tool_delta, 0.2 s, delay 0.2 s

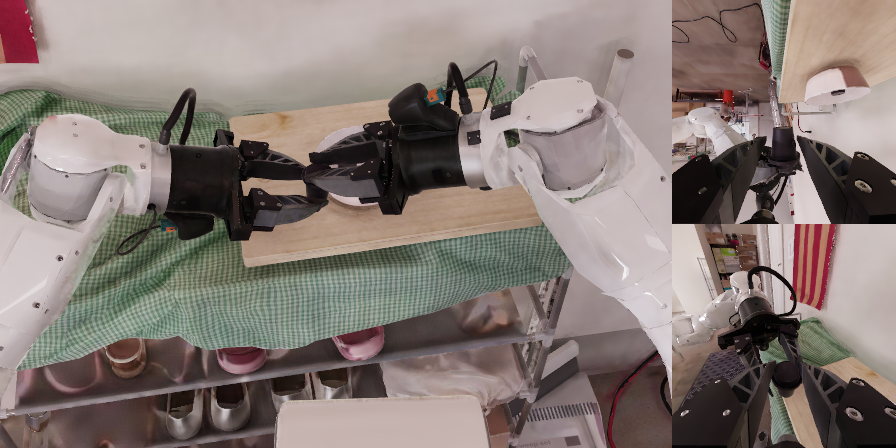R -16 620 636, -93 32 18, 20 3 98, 29. L -34 641 636, 92 31 22, -22 -3 97, 45. Camera 1083, -1 74 67, 100 1 0

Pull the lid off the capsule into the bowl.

R508499505500482495471 L497501499501518496501
